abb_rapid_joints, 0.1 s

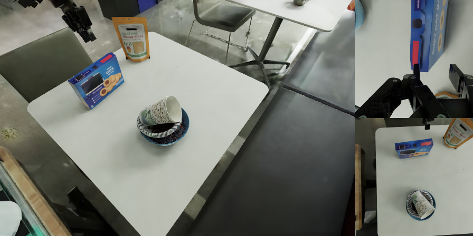R joints 43 22 -14 -101 -19 111 32, 559 235 213, 3 -41 -91, -9 91 -41, 46. Camera 303 -394 568, 43 36 -83, 63 -77 -1
MoveAbsJ [43.2,21.8,-13.8,-100.7,-18.5,111.4,31.9], vmax, fine, tool0;
g_MoveTo 46.5;

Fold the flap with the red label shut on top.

Stop;
